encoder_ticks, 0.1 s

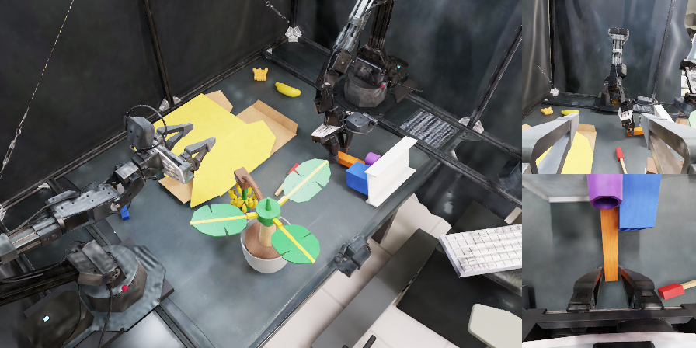R joints 2 0 51 44 42 -119, -106 -212 21, -47 5 -88, 8 100 2, 26. L joints 3 -56 70 -1 -16 -3, 12 176 305, 4 -100 1, -99 -3 10, 63. Camera -510 512 918, 45 -44 -78, -71 -71 0
2076,2054,2631,2545,2527,699,26,2087,1416,2848,2038,1867,2009,63

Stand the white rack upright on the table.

2082,2058,2635,2537,2528,707,0,2087,1416,2848,2038,1867,2009,63
